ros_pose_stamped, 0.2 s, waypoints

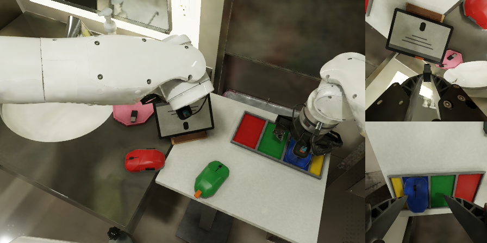R 483 -304 73, 17 -6 -98, 35 94 1, 69. L 548 60 162, 55 23 -80, -58 80 -17, 17. Camera 85 -56 705, 56 8 -83, 15 -99 0
right_pose: {position: {x: 0.4828, y: -0.3037, z: 0.0730}, orientation: {x: 0.175, y: 0.981, z: -0.012, w: 0.088}}
right_gripper: {position: 0.0691}
left_pose: {position: {x: 0.5479, y: 0.0595, z: 0.1624}, orientation: {x: -0.316, y: 0.895, z: 0.018, w: 0.314}}
left_gripper: {position: 0.0168}

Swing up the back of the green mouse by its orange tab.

right_pose: {position: {x: 0.4733, y: -0.2843, z: 0.0779}, orientation: {x: 0.184, y: 0.980, z: -0.011, w: 0.080}}
right_gripper: {position: 0.0765}
left_pose: {position: {x: 0.5444, y: 0.0618, z: 0.1653}, orientation: {x: -0.333, y: 0.895, z: 0.007, w: 0.296}}
left_gripper: {position: 0.0000}
